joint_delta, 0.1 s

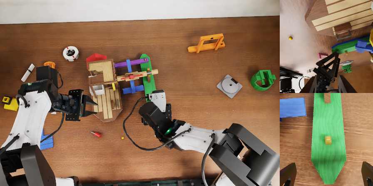R joints 46 98 37 10 27 31, 312 -38 48, 70 7 -71, 10 -99 -1, 73. L joints 8 90 61 -60 40 -72, 278 178 140, 9 -64 -76, 97 -10 20, 26. Camera 19 32 914, 37 -2 -93, -4 -100 0

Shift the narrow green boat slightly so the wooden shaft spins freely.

R492520505517493482499 L500500500500500500501
